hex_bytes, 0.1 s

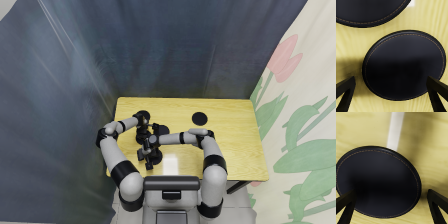R -133 1232 403, 11 99 2, -97 11 -20, 89. L -184 1225 565, -1 99 -10, -7 -11 -99, 89. Camera 1249, -1 86 51, 100 1 0

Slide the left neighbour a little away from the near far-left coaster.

8017A680C7F8802803025800800800800800800024
